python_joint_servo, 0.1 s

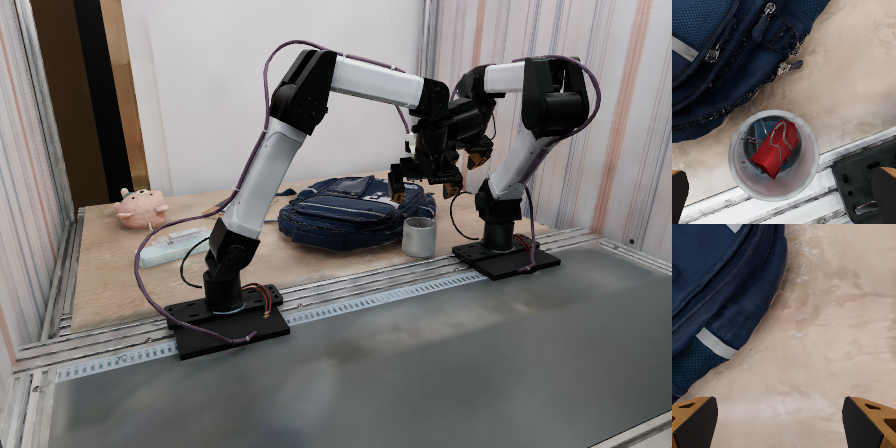R joints -14 53 47 -60 -4 -9, 206 -346 151, 41 -4 -91, -9 -100 1, 63. L joints -89 119 106 -63 -23 -69, 74 -150 136, 41 -21 -89, -33 -94 7, 92. Camera -761 425 457, 85 -38 -36, -41 -91 0
right.servo_j([-0.241, 0.929, 0.823, -1.047, -0.069, -0.155])
right.gripper.move(0.063)
left.servo_j([-1.554, 2.085, 1.848, -1.099, -0.405, -1.204])
left.gripper.move(0.092)

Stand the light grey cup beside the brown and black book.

left.servo_j([-1.555, 2.121, 1.813, -1.105, -0.448, -1.225])
left.gripper.move(0.093)
